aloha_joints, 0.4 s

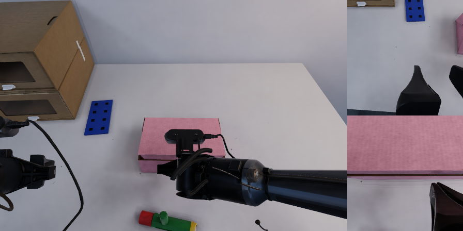R joints 63 99 -68 -37 51 86, 259 -2 84, 50 -1 -87, -2 -100 1, 0. L joints -4 42 -45 2 61 -3, 199 302 210, 57 2 -82, 3 -100 -1, 45. Camera 10 31 575, 65 1 -76, -1 -100 -1
[-0.074, 0.734, -0.788, 0.041, 1.059, -0.048, 0.46, 1.096, 1.729, -1.189, -0.646, 0.897, 1.509, 0.00]

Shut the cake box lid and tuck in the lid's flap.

[-0.074, 0.734, -0.788, 0.041, 1.059, -0.048, 0.47, 1.066, 1.697, -1.269, -0.600, 0.970, 1.416, 0.00]
